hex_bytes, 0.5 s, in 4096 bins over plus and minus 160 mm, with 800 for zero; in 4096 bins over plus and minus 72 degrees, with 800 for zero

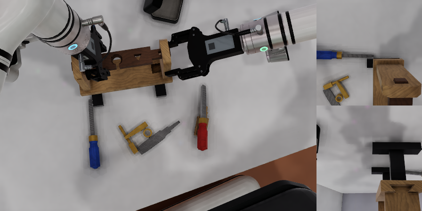R 23 787 236, -93 34 -15, 16 1 -99, 48. L -99 738 218, 19 98 3, -16 0 99, 40. Camera 923, 0 98 18, 100 0 0

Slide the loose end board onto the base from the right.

7C780189E800800800F528048058018008027FF5F3
